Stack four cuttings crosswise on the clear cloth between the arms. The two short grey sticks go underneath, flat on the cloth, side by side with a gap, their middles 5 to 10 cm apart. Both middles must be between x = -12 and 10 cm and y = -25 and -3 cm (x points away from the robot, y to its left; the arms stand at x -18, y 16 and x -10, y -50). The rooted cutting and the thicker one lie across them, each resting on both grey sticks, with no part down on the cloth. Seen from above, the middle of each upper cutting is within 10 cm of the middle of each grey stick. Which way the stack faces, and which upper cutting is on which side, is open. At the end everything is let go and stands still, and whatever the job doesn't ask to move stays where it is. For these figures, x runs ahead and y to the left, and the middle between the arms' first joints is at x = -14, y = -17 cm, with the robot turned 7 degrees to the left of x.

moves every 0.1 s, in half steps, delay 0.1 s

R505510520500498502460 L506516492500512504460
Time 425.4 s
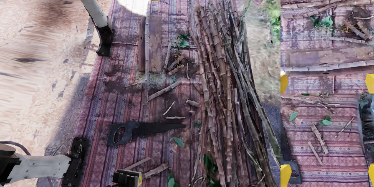C570 R504611217548588494492498400094 L522611404550587495492498400094

R510520540500496502460 L513534485500526506460
R514532559500492504473 L517550477502540510468
R517532567500492502491 L521554473502550510485
R515530569500492502500 L521552469502554510493
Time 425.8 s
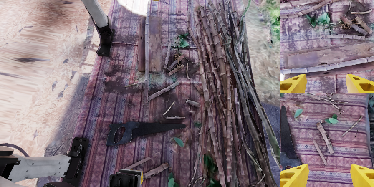C570 R506616224545589498498499400048 L523616403545589491483499402044

R513528570500494502500 L523550469502558508500
R515528567500494502500 L523552467502560508500
R517530567500494502500 L523552465504560508500
R519536569500494504500 L520552463504562506500
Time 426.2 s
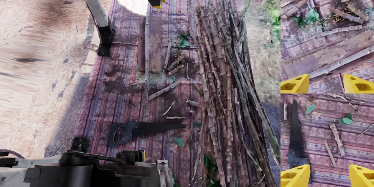C570 R508620235543590501505499400046 L526623400536592484463498407041

R519540569498494506500 L521552465504562506500
R519542569498494506500 L521552467504560506500
R519540569498494504500 L521554467506560506500
R519540569498494504500 L521554467506560504500
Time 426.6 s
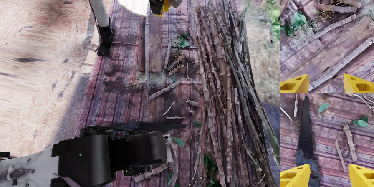C570 R511627248540592504512499401046 L530631396525594478439498421041

R519540569498494504500 L519554467506560504500
R519540571498492504500 L517554469506560504500
R519540571498492506500 L517554469508560504500
R519540571498492506500 L519554471508560504500
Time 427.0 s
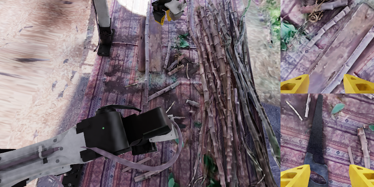C570 R514634261536593507520499402046 L534640391514596476418498443041

R521538573498492504500 L519554473510558504500
R523530575500490500500 L523552477512558501500
R525524577500490500500 L525548479512558498500
R527520579502490498500 L529546479512558496500
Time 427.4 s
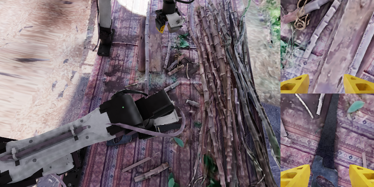C570 R516643272530595507527499404046 L536650387502598478405495468041

R531516581502490498500 L529544479512558494500
R529516583502490498500 L529544479512558494500
R532518585502490498500 L529542479512558494500
R530520585502488498500 L529542479512554494500
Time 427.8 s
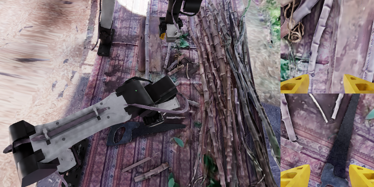C570 R518649283526596508533499406046 L538657384497599483401496491041

R530520585502488498500 L531540481510550494500
R528518587504488498500 L525524487506536494500
R528520589504488498500 L520508493504522494500
R526520589504488498500 L516496495502512494500
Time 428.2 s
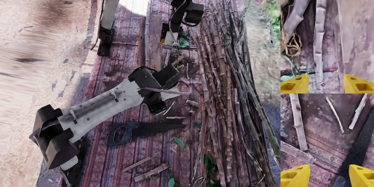C570 R522656296523597508540498408046 L541665381494599489401495514041

R524520587504488500500 L516494493500508494500
R517510565504490500500 L516494493500508494500
R512508556504492500500 L514496493500506494500
R510506552504492500500 L510498496500506496500
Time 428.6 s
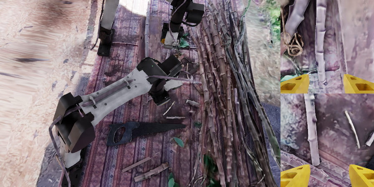C570 R526661306521597509545499411046 L542665381495599490402497517041

R510508554504492500500 L506500498
R506508550502492502500 L504500498
R504502538502494500500
R503500534502494498500
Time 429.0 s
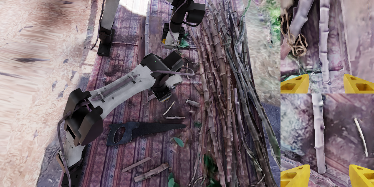C570 R527664312520598509547499412046 L543664380496599490402498519041

R503498532504494498500
R503500534502494498500
R503502534502494500500
R501502534502494500500
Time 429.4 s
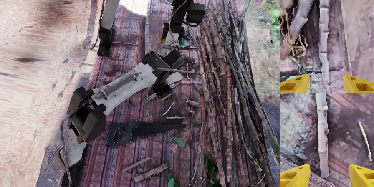C570 R528664314520598510548499412046 L543664380496599490402498519041

R501502534502494500500
R501498528
R499496524
R499494520
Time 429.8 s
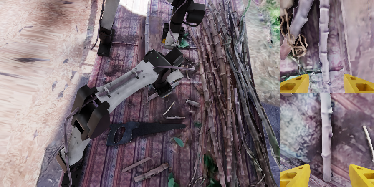C570 R529666316519598509549499413046 L543664380496599490402498519041

R499494518
R499494518
R497496518
R497496514
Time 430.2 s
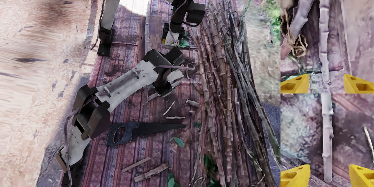C570 R529665317519598510549499413046 L543664380496599490402498519041

R498498510
R500498504
hold
hold
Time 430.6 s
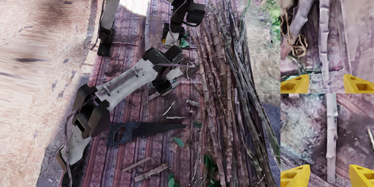C570 R529665319520597511550499414046 L543664380496599490402498519041

hold
R496526490 L498512494500498500495
R493550480 L495524486500498500495
R493570480 L495536480
R501560484 L487546479500498506500
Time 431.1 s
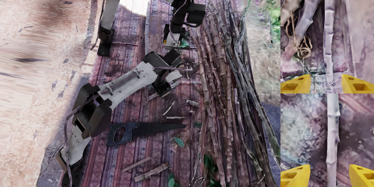C570 R528672319519598510551499414046 L545665378499599490402501520036

R514548495 L483568485500498508500
R514558493 L482584491500496508500
R510560490 L476590497500496510500
R505554488496504506500 L474586497500496510500
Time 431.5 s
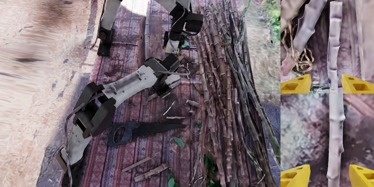C570 R530678320521597513552500414046 L546674375500599489402503520036

R505534488 L480564497500498508500
R506518490 L484546497500498508500
R506512490 L484528499500498508500
R506510490 L484518501500498506500
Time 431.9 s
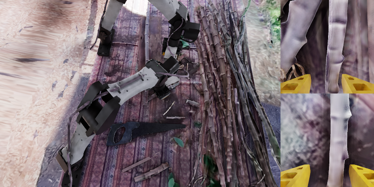C570 R530683320519597511552500415046 L545683375499599490402501520036

R506510490 L484514501
R501510488 L486512501
R501512488 L484512503
R502508490 L484512503
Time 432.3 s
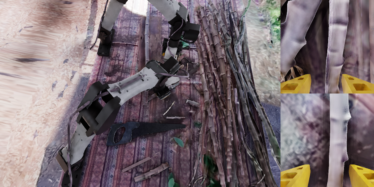C570 R530683320520597512552500414046 L545684374498599490402500520036

R500512494 L486510503
R498520498 L492504500
R498516498498500500460 L496510500
R498510498498500500460 L498516500
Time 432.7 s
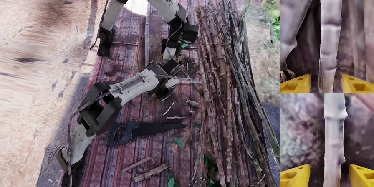C570 R531685319520597512551500414035 L544685375497599490402499519036

R496506500498500502484 L498514500500500502470
R496506500498500502491 L496510500500500502470
R496506500500500500491 L492510500500500504489
R496506500498500500491 L492510500500500504492
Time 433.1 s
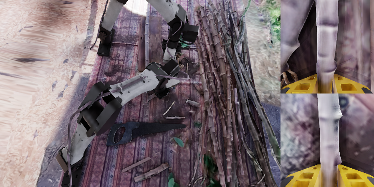C570 R531685319520597511551500414016 L545686375498599490402500519015

R496506500 L492510500500500504492
R496506500 L492510500500500504492
R496506500 L492510500
R496506500 L492510500
R494506500 L492510500
R494506500 L492510500
R508498508 L492510500
R521490515 L492510500
R531468523 L492504500
R535448525 L492498500
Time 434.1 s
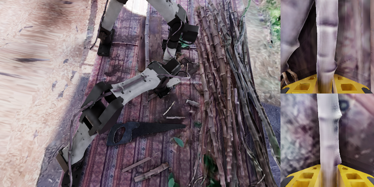C570 R532685320518598510551499414016 L545686375498599490402500519015

R527422517504498496490 L492498500
R518400511508498494490 L494498500
R498392504508492492490 L496498500
R484390501508484492490 L496498500
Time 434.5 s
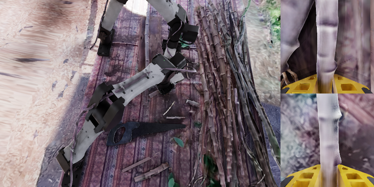C570 R534678321516598508551499414016 L545686375498599490402500519015

R462388496508474492490 L496498500
R446378494512466490490 L496498500
R432390491512462490490 L496498500
R422412495512458490490 L496498500
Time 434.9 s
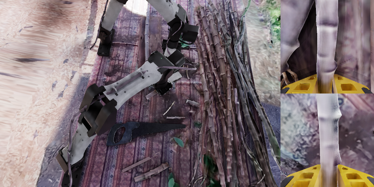C570 R528669317513599509558499419016 L545686375498599490402500519015

R410434500510456492490 L496498500
R404446500508454492490 L496498500
R404450500508454492490 L496498500
R408450498510454492490 L496498500
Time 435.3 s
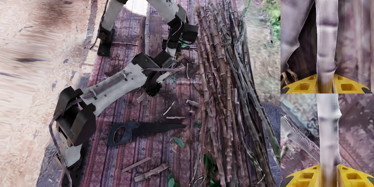C570 R514665314512599512573500431016 L545686375498599490402500519015

R408452498510456492490 L496498500
R408456496510456494490 L496498500
R408462496510456494490 L496498500
R410466498510456494490 L496498500
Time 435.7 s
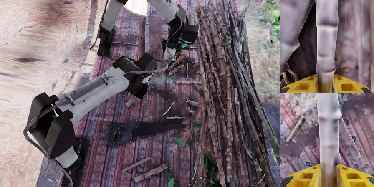C570 R500664311508598515585501447016 L545686375498599490402500519015

R410476498510456494490 L496498500
R412484498510456494490 L496498500
R416498496510456496490 L496498500
R424508497510458496490 L496498500
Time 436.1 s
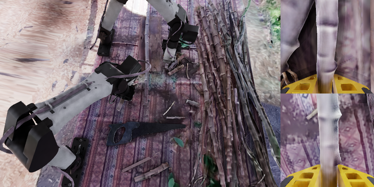C570 R486666308505598517594502465016 L545686375498599490402500519015

R446500500508468496490 L496498500
R460504504508472496490 L496498500
R472506509510476494490 L496498500
R472508507510478496490 L496498500
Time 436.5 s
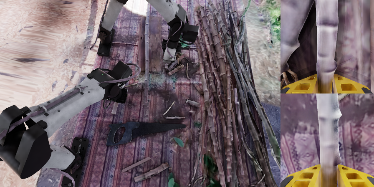C570 R478671307502598518598502478016 L545686375498599490402500519015

R474504505508478496490 L496498500
R480490509510484496490 L496498500
R484488511510486496490 L496498500
R489488512510488496490 L496498500
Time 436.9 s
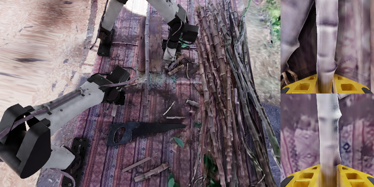C570 R476676306501598518599502484016 L545686375498599490402500519015

R489490512510490496490 L496498500
R489492512508490498490 L496498500
R489494512508490498490 L496498500
R489496512508490498490 L496498500
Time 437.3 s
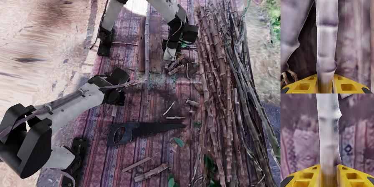C570 R475678306501598520599502486016 L545686375498599490402500519015

R488496510506492498490 L496498500
R488492508504492498490 L496498500
R488488510504492498490 L496498500
R490488510504492498490 L496498500
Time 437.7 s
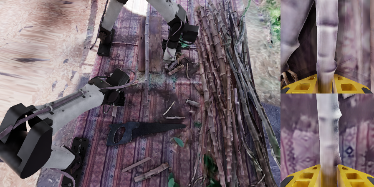C570 R475679306501598520599501487016 L544686375498599490402500519015

R490488510504492498490 L496498500
R490488510504492498490 L496498500
R492488508504494498490 L496498500
R496488506 L496498500
R500488506 L496498500
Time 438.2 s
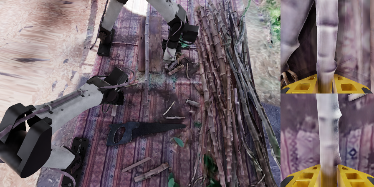C570 R474679307501598520599501489016 L544686375498599490402500519015

R500488504 L496498500
R500490504 L496498500
R500494504 L496498500
L496498500
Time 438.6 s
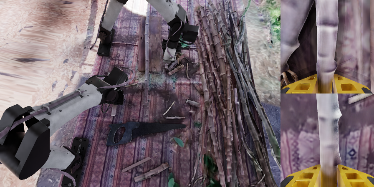C570 R474678307502598522600501490016 L544686375498599490402500519015

L496498500
L496498500
R498514496 L496498500
R496528492 L496498500
R494538492 L496498500
R494540494 L496498500
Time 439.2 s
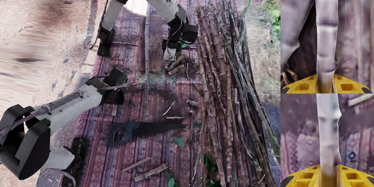C570 R474679308503597524600500490016 L544686375498599490402500519015

R494534498 L496498500
R494536492494502504490 L496498500
R492536488492502506490 L496498500
R494532488492502506490 L496498500
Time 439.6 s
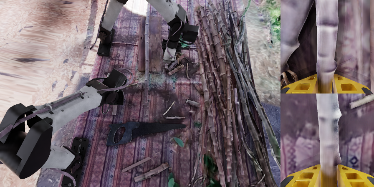C570 R474681309504597526600499491016 L544686375498599490402500519015

R494528490492502506490 L496498500
R496526490494502506490 L496498500
R496526490494502504490 L496498500
R496526490492502504490 L496498500
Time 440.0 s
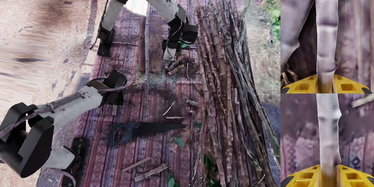C570 R474682309503597526600499491016 L544686375498599490402500519015

R496522488492502504490 L496498500
R500512492 L496498500
R500504496498502500522 L496482500
R502502496500502500522 L496468500
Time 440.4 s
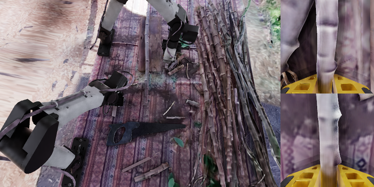C570 R473685308501597523600501491019 L544686375498599490402500519015

R502502496500502500515 L498442500
L514416497
R504476500 L528390497496500488490
R504454500 L532374497495498482490
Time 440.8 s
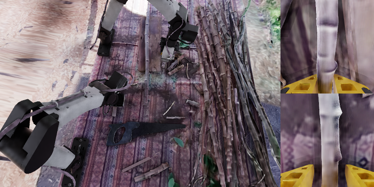C570 R473685307501597523600501491037 L540683376489599492402490519015

R506426500502504498500 L518372489495498480490
R514398511510506494500 L505374480495498480490
R522384511514512489511 L483390465495498480490
R524388501512518490511 L470408451495498480490
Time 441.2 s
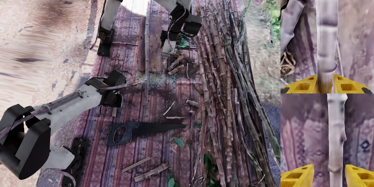C570 R470680303497599517599504490037 L539671375489599492402490518015

R531404479508524492505 L454426448495496484490
R543414466506530492500 L438446451496494490490
R552428452506532492500 L434460451498492494490
R554438448506530490500 L434464451498492494490
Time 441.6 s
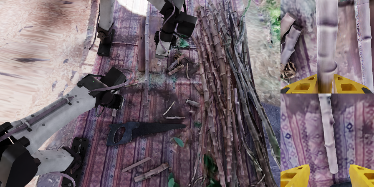C570 R473667298500599517597504478047 L530663365493599491402495520015

R556448442504530490500 L436466449496490492490
R554456440504528492500 L438466451496490490490
R553466436502528492500 L442466448494490488490
R551472432500528492500 L444468446494490490490
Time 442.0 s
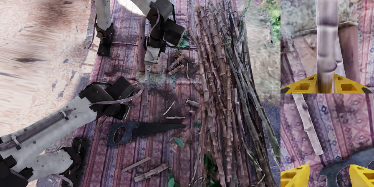C570 R479663289503599517593504463047 L519662357492599493402493519015

R549478430500526494500 L444470448496490490490
R547482426498524494500 L444472446494488490490
R543484424498522496500 L444470448494488490490
R541484424496522496500 L444470448494488490490
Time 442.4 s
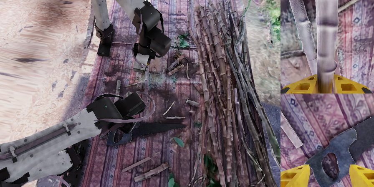C570 R489661276506599515583503445047 L506662347492599493402494518015

R541484424496522496500 L444470448494488490490
R543484426496520494500 L444472448494488490490
R547484426496520494500 L446472448494488490490
R549486426496520496500 L446472448494488488490
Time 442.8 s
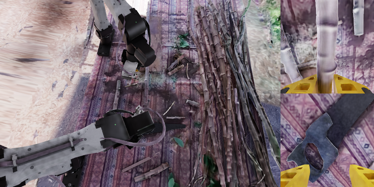C570 R495661264507599512573503432047 L494662338492599493402494517015

R551488426496522498500 L448472448494488488490
R553488428496522496500 L448470448492488490490
R553490428496520496500 L450470444492486490490
R553490426496520496500 L451470438492488490490
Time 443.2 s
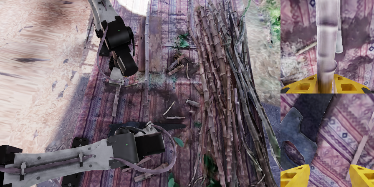C570 R500662253507599510563503422047 L483662331493600494401494516015

R553494426494522498500 L453474432490488490490
R553494426494522498500 L453478430490488490490
R553496424494522498500 L453486432490488492490
R551498422494522498500 L455492430490488492490
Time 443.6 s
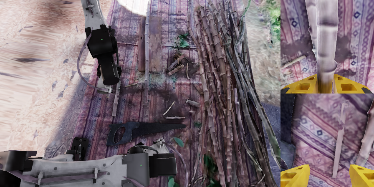C570 R508664240506600507549504413047 L470663322494600494401495514015

R545498430496518498500 L459506434490488492490
R542496442496512496500 L465514439490488492490
R532490461496506494500 L482504455490490492490
R525486477496500494500 L493506466492492494490
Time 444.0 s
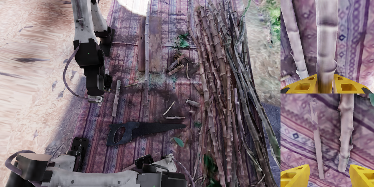C570 R513666230504600506538504408047 L461668314495600494401495512015

R521484485496498492500 L499510470490494494490
R519484487496498492500 L499518474492496494490
R517486487496498494500 L497520486498496494490
R518486489496498494500 L502510492498496494490
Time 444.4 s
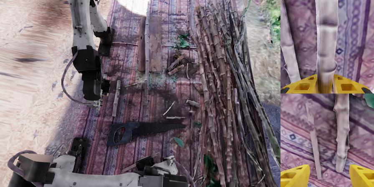C570 R513667229504600506538504407047 L459673311495599491401496509015

R520486489496498494500 L506506492496498494490
R514488489496498494500 L508502492496498494490
R508494492 L508504492496498494490
R504496496 L508506492496500494490
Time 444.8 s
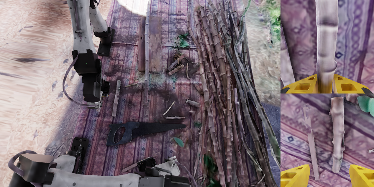C570 R515665229506600505538502408047 L458676310495600491400496509015

R504496500 L508506492496500494490
R504498500 L508506492496500494490
L508502492496500494490
L508496492498500494490
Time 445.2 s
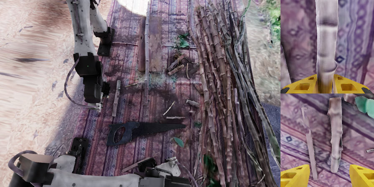C570 R515665228507600504539501408047 L458679310496600491400496508015

L508490492496500494490
L508488490496500494490
L508486490496500494490
L508486490496500494490
